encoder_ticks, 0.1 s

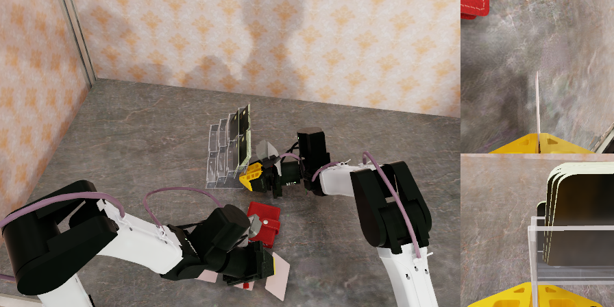R joints 25 147 98 14 -70 -34, 437 72 44, -14 97 -20, 99 15 1, 2. L joints -46 91 32 18 17 -62, 208 -13 48, 24 -72 -65, -1 -67 74, 1. Camera -193 -1 868, 64 11 -76, 17 -99 0
2335,3722,3165,2212,1253,1662,2,1525,3088,2415,2248,2237,1341,1

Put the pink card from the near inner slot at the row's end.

2335,3722,3165,2212,1253,1662,0,1518,3138,2380,2401,2217,1318,0
